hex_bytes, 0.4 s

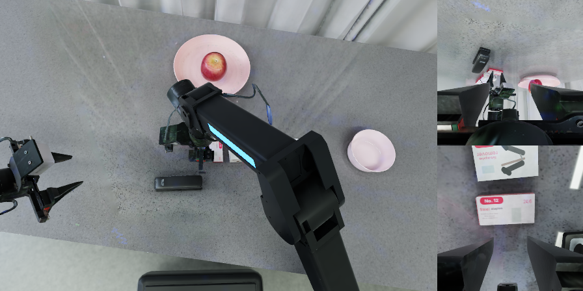R 0 684 232, 1 100 0, -2 0 -100, 40. L -271 565 136, 66 64 39, -51 1 86, 60. Camera 715, 6 94 33, 100 -6 0

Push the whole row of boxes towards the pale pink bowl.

7FD80680380080080087D8008008008008008004A2
